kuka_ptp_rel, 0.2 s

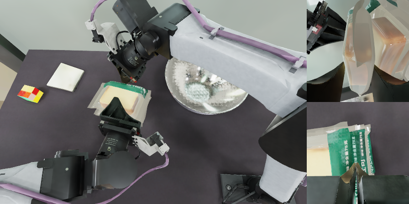R joints 47 122 111 -44 -27 -12, 296 116 156, 1 69 -73, 93 -28 -25, 0. L joints -80 66 26 5 -64 59, 204 117 168, 95 -19 -25, -24 7 -97, 40. Camera 54 1 555, 39 4 -92, 4 -100 -3

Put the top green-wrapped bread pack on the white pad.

L: PTP_REL {A1 -0.07, A2 0.28, A3 0.07, A4 0.25, A5 -0.30, A6 -0.32}
L: GRIP(34.0)
